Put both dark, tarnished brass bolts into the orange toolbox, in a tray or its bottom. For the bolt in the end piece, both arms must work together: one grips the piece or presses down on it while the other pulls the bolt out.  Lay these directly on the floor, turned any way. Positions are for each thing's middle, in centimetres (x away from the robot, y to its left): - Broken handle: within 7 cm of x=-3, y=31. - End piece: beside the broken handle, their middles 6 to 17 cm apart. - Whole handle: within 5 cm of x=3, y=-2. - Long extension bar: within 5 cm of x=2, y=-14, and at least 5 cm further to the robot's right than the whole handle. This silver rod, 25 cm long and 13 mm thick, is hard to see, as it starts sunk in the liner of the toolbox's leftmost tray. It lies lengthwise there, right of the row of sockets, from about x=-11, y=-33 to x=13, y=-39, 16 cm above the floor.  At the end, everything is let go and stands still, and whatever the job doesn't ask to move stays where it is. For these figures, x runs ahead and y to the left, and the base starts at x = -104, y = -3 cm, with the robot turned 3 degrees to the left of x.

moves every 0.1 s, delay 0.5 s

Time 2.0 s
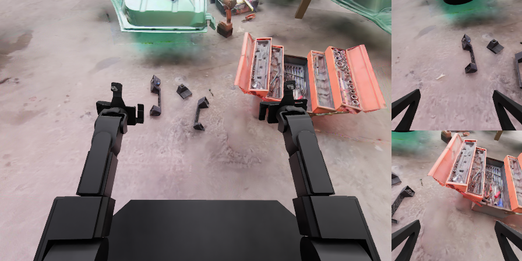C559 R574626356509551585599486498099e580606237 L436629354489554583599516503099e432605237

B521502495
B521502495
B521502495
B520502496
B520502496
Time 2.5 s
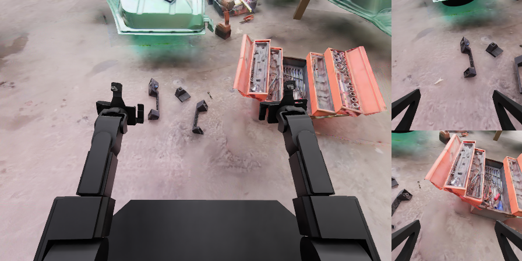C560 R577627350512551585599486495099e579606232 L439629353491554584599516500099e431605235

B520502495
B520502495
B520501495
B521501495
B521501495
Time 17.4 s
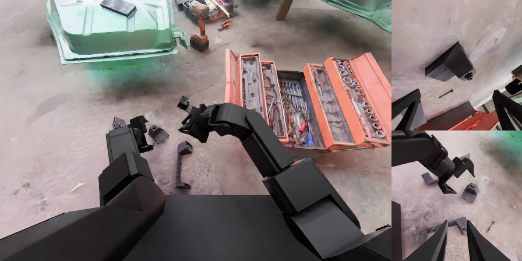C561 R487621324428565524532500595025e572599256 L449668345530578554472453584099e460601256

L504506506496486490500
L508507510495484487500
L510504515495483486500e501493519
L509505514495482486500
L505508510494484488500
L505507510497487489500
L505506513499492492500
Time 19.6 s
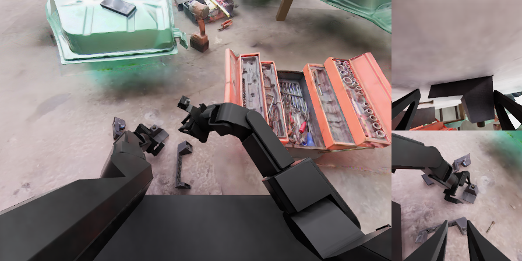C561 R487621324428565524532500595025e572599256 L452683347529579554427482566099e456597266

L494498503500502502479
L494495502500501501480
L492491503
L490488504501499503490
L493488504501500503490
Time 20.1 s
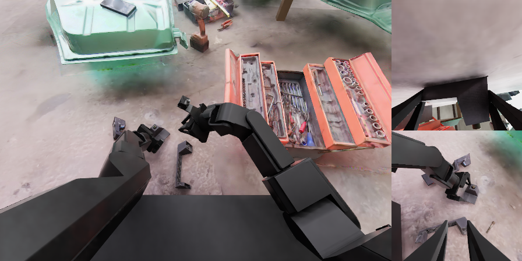C561 R487621324428565524532500595025e572599256 L453682349529578556426482564081e455597267

L498493502
L496497501
L494499501
L496499501
L497499501
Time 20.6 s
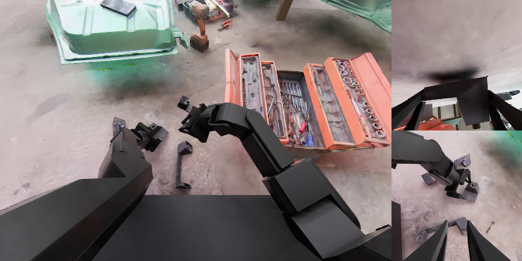C561 R487621324428565524532500595025e572599256 L452679349529578555426482565081e457597266

L497499501
L497500501
L498500501
hold
hold
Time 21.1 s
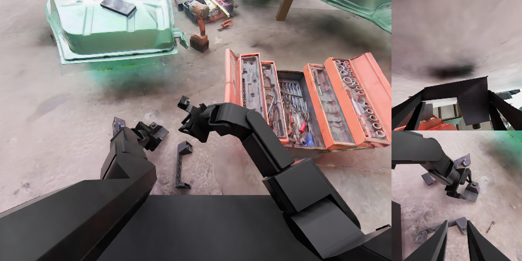C561 R487620324428565524532500595025e572599256 L451678350529578555426481565081e458597266

hold
R496504501 L500497497500502500490
R492506502 L501493493500505500490
R481514506 L501489488501509501490
R472524508 L504486485501512501490
R461529508497500500500 L503484485501513502490
R459531508497500499500 L501483487501513502490
R465532506497500498500 L501482488501513502490
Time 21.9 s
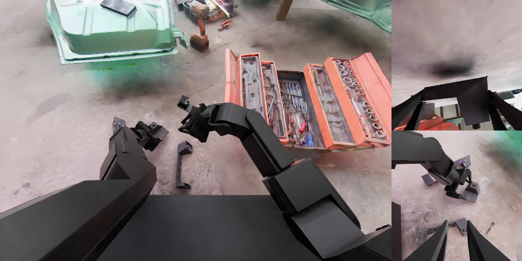C561 R486620325427564525531499595025e570599257 L451677348531578554429482568081e458598265

R470530504497500498500 L502482487501513502490
R480525502497500498500e486493516 L500483486502512502490
R486520500497499498500e492493514 L499484485501512502490e481507482
R493512499 L497485484501513503490e475506483
R497509498 L491484485502514504490
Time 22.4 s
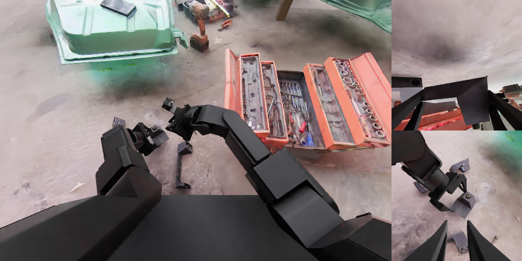C561 R471629331427563526532498595025e562597264 L454669339544578544447483583081e458600258

R495506496 L492486489501510503490
R495505496 L495489493501508502490
R495505496 L497494497501504501490
R495505496e500499503 L494499499
R496504497e501499503 L496501500
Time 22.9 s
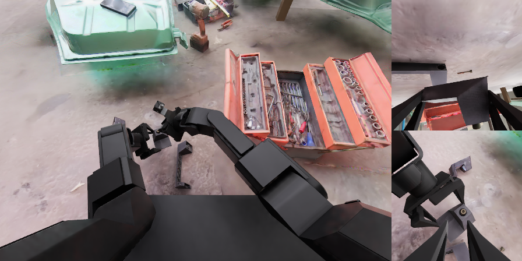C561 R467635333428564525532499595025e557595269 L458661330554578532469483593081e452603251

R499503499 L496501500
R502501503 L496501500
R501500502 L496501500
L497501500
hold
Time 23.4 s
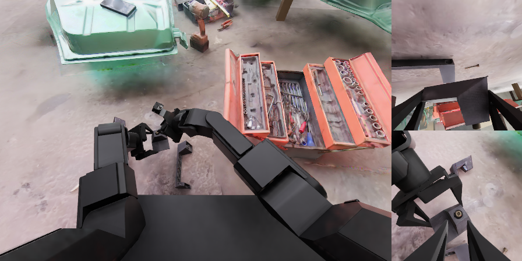C561 R465637331428565524531500595025e557594269 L458658329556578529476482595081e447603249

hold
hold
R497506502
R494510503
R490518503500501498500
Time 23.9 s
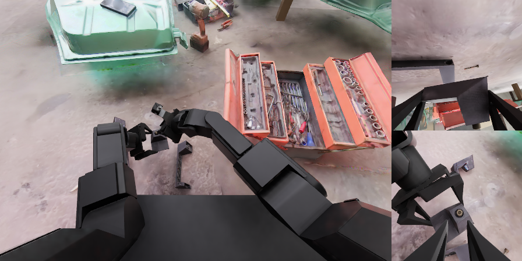C561 R465636332428565524532500595025e556594270 L457658329555578529476481595081e447603249

R485521503
R485519499
R491515500
R496512500e497494510
R496509499e498494509
R498506499
R500505500
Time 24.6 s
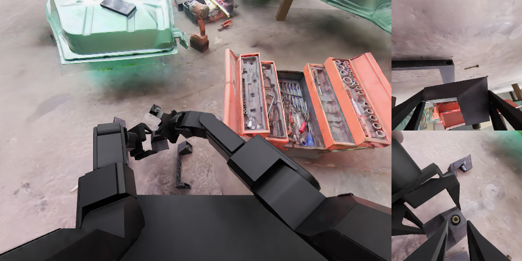C561 R461643335428564526533500594025e553592274 L457658329555578529476481595081e447603249

R499505499
R497503499
R497502499500500500489
R496501498500500500489
R496501497500499500490e500496506
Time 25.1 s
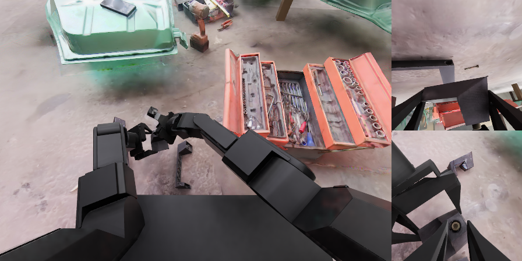C561 R460646335429565525533499594025e551590277 L457658329555578529476481595081e447603249

R497501499500500500495e501496507
R500502500501499499489
R502502500500500500490 L503500500
R503497499500500500491 L503500500
R504492497500500500491 L502500500
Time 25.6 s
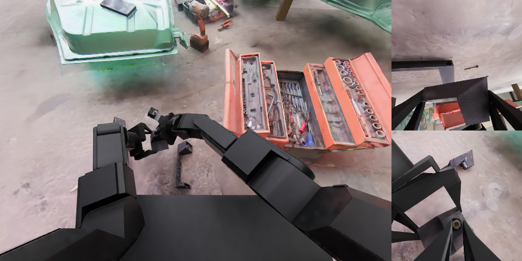C561 R459646335428565525534500594011e551589277 L457658329554579529476481595081e446603249

R504483497500500501491
R503477498
R501472499
R501468500e513500501
R500471499e512499502
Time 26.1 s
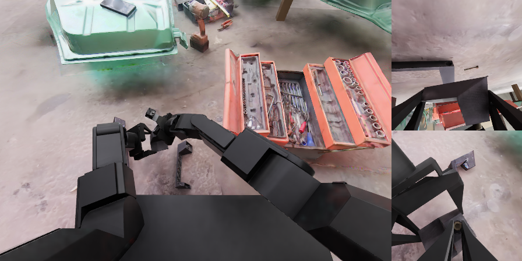C561 R459645335429566525532499595010e551588278 L457658329555578529476481595081e446603249

R499479497
R497485499
R497490500
R499495499
R499496500
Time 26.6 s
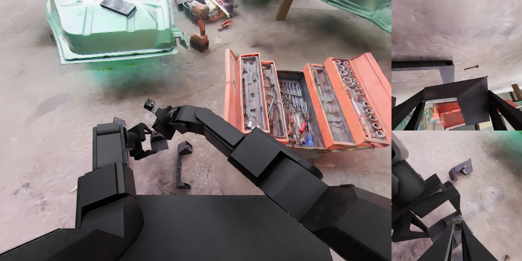C561 R461635334429566525533500594010e555589277 L457658329555578529476481595081e446603249

R499496500
R499496499
R500497500
R499498500
hold
hold
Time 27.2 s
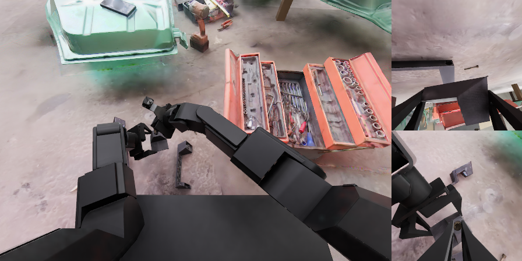C561 R460632334429566525533500594010e557589278 L457658329555578529476481595081e446603249

B502499505
B503498511
B503498516
B504497518
B504497520
B504497521
B504497520
B504497520
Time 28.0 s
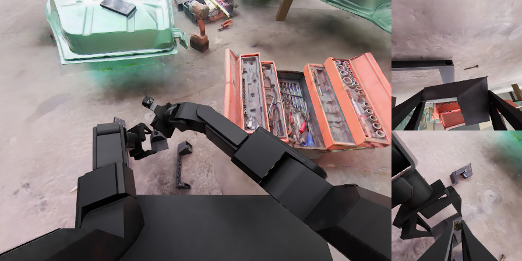C561 R459631334428565525532500595010e556589278 L456658328555578530475481595081e446603248

B504497520
B504497520
B504497520
B504497520
B504497520
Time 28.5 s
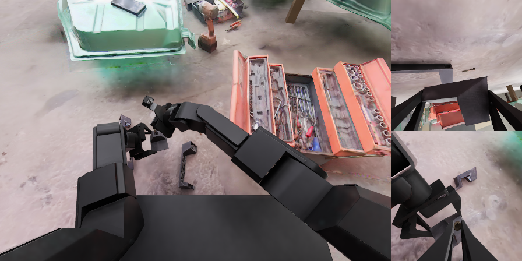C560 R460636329428565524531500595010e558594274 L457663323554578530474481595081e448608243

B504497520
B504497520
B504497520
B504497521
B504497521
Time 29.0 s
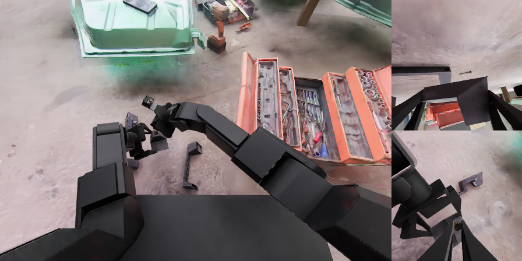C560 R460636329428565524531500595010e558594274 L457663323554578530474481595081e448608243

B504497521
B504497520
B504497520
B504497520
B504497520
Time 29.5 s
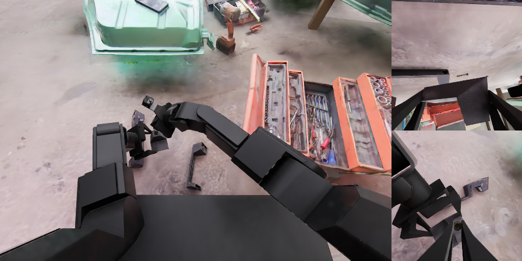C560 R461635336428565524531500595010e558593281 L458662331555578530474481595081e448607251

B504497520
B504497520
B504497520
B504497520
B504497520
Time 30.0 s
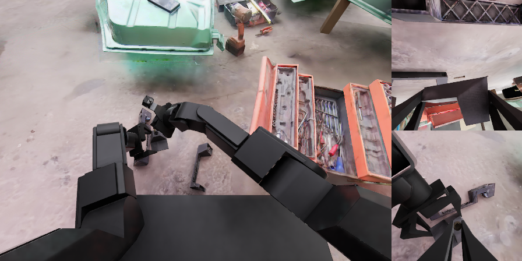C560 R461630332428565524531500595010e559589277 L458658326554578530474481595081e449603246

B504497520
B504497520
B504497520
B504497520
B504497520
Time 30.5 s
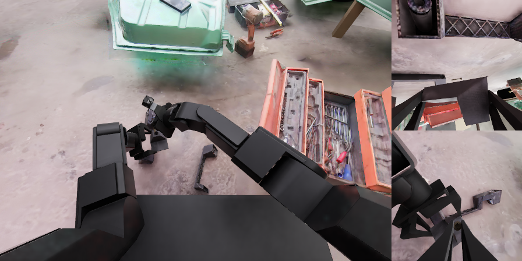C561 R460636332428565524532500595010e558594277 L457663327555578530474481595081e448608247

B503497515
B502498509
hold
hold
hold
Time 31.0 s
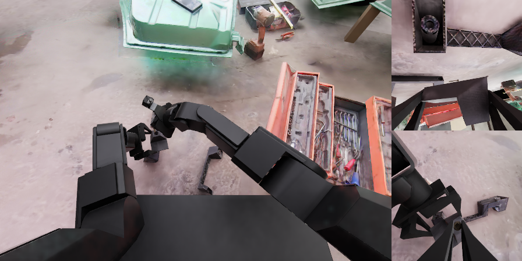C560 R459633332428565523531500595010e558591278 L456660327554578531474481595081e448605247

hold
R507500501500503499491 L494501498
R513499503499505499491 L487501497
R530498505498509500491 L467501492
R548502507497514499491 L452501489
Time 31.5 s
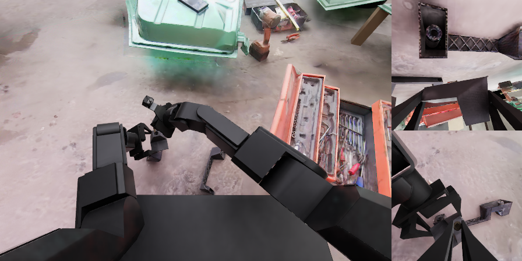C560 R461633333429566525532499595010e560592276 L457660327555578530474481595081e446605247

R560503507497517499491 L441503486499499503490
R559499507497517499491 L441505485
R556494508497517500491 L451517485
R556493509498517500491 L458531484497499500490
R559495509498518499491 L480545486496498498490
R560497508497518499491 L494551491496498497490
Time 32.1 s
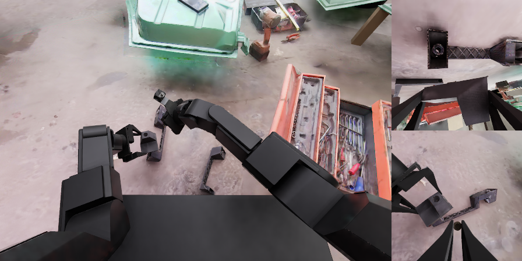C560 R477631337436568536549501587010e567594271 L441659324554578532474479594081e437604245

R559496507497517499491 L503541497496498496490
R559496508497517499491 L502528504497498497490
R559496508498518499491 L498516506
R560498508497518498491 L498511502498498497490
R560498507497518498491 L499507502
